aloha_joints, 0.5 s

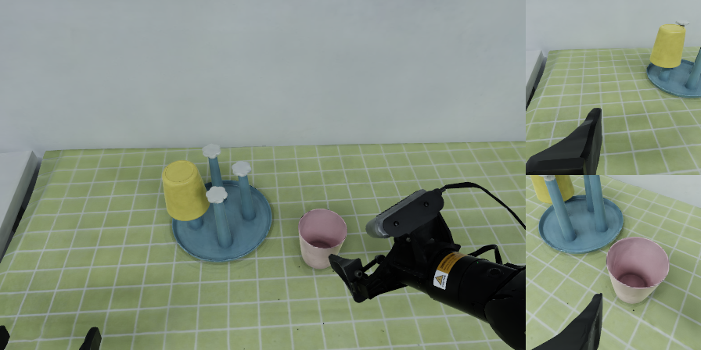R joints 33 83 -30 -1 -13 0, 309 -101 120, 68 42 -60, 53 -85 0, 100. L joints -3 0 1 0 19 -4, 178 285 153, 95 -6 -30, -6 -100 2, 100. Camera 29 40 575, 67 0 -74, -2 -100 -2
[-0.059, 0.001, 0.010, 0.006, 0.335, -0.063, 1.00, 0.578, 1.450, -0.519, -0.015, -0.227, 0.008, 1.00]

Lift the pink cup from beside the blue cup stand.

[-0.059, 0.001, 0.010, 0.006, 0.335, -0.063, 1.00, 0.598, 1.520, -0.555, -0.073, -0.268, 0.060, 1.00]
